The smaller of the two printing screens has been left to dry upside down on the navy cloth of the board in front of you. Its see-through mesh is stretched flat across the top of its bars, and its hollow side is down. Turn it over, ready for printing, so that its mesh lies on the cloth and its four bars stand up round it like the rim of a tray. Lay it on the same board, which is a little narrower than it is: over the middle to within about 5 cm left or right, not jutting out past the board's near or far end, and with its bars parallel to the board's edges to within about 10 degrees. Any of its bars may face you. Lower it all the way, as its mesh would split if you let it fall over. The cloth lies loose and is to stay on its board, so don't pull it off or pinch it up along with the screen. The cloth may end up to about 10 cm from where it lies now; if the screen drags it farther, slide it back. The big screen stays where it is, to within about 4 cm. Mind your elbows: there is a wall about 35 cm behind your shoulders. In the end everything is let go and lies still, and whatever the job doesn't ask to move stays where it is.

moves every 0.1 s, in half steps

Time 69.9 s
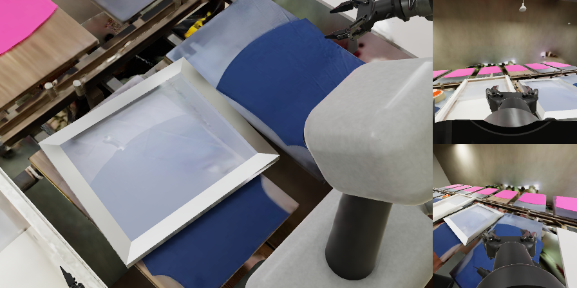C559 R571757491420557521526500597090e660737392 L415759327449527582585500553089e515767211

R475512487511498494475
R453524474522496490475
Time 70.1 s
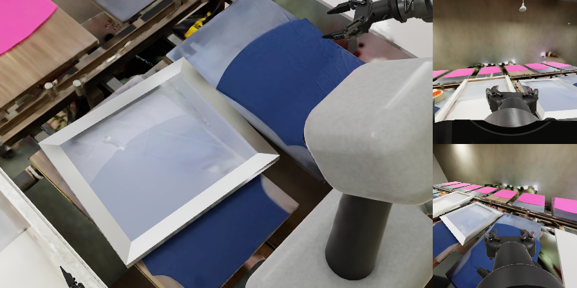C559 R568758490422558524525494596076e660738390 L415759327449527582585500553089e515767211

R449526463521494492483
R450528464522494490495e513502471
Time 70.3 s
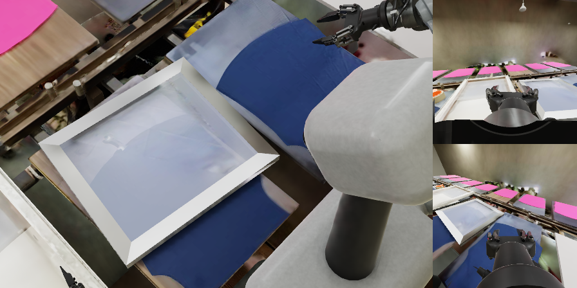C559 R563761488423558528524485596066e661740388 L415759327449527582585500553089e515767211

R447530463525494489500e513496471
R451530458520494489500
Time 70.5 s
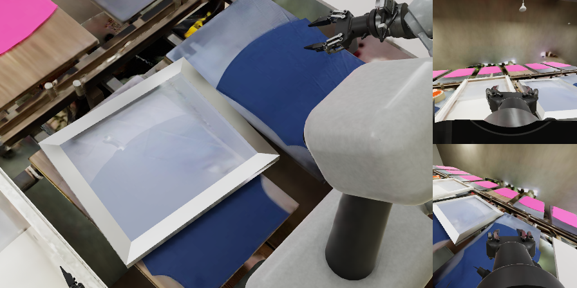C559 R557763485425558532521475594065e662740385 L415759327449527582585500553089e515767211

R453532459520494489500
R449532457525494489500
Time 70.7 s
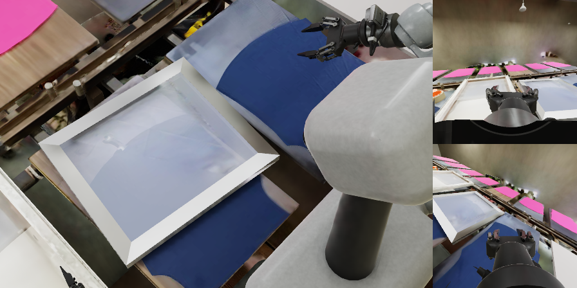C559 R553766482427558536519466592065e663740383 L415759327449527582585500553089e515767211

R455530458519494491500
R455530453519492491500e511490481
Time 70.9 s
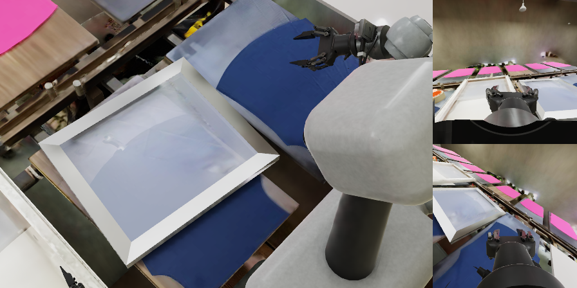C559 R548768478428557540516458589065e664741381 L415759327449527582585500553089e515767211

R453532454525492489500e513486482
R460532453519492491500
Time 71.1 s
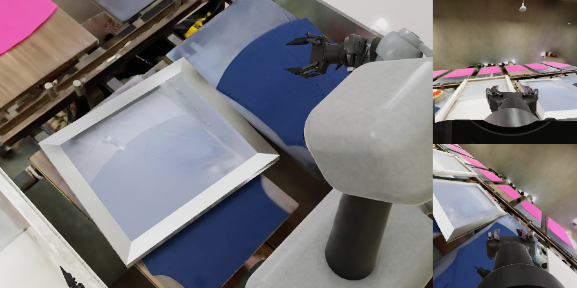C559 R544771474429556543513450586065e665739379 L415759327449527582585500553089e515767211

R461532451521492492500
R461534451526492490500
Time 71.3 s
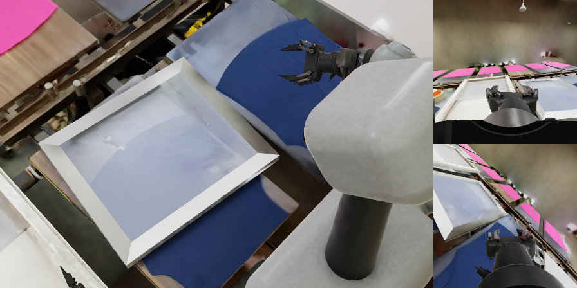C559 R540773471430554547509441580065e665739378 L415759327449527582585500553089e515767211

R465530451519492493500
R470532449520490496500
